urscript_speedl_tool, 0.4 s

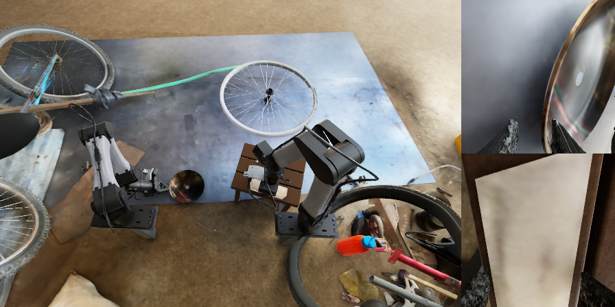R 170 918 341, 0 100 -2, 30 1 96, 62. L -297 1153 411, 73 67 15, 66 -74 14, 26. Camera 1179, 2 88 47, 100 -2 0

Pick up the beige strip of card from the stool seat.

speedl(in_tool([0.001, -0.001, 0.007, 0.00, 0.00, 0.00]), a=5) # right
rq_move(84) # right
speedl(in_tool([0.000, 0.000, 0.000, 0.00, 0.00, 0.00]), a=5) # left
rq_move(187) # left
